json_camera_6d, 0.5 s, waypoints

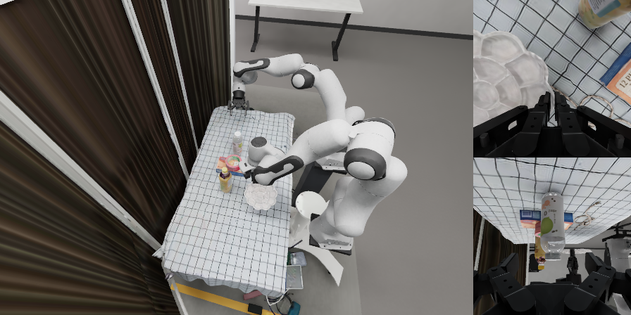R 11 -287 1422, -3 99 -15, 100 3 -2, 85. L 98 127 1185, 0 60 80, -40 -73 55, 6. Camera 1164, 0 -59 -80
{"right": {"position": [0.011, -0.287, 1.422], "rotation": [0.015, 0.150, 0.989, 0.999, 0.027, -0.019], "gripper": 0.085}, "left": {"position": [0.098, 0.127, 1.185], "rotation": [-0.915, 0.325, -0.239, -0.403, -0.733, 0.548], "gripper": 0.006}}

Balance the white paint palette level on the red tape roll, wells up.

{"right": {"position": [0.011, -0.287, 1.422], "rotation": [0.015, 0.150, 0.989, 0.999, 0.028, -0.020], "gripper": 0.085}, "left": {"position": [0.054, -0.015, 1.290], "rotation": [-0.706, 0.570, -0.421, -0.709, -0.563, 0.425], "gripper": 0.000}}
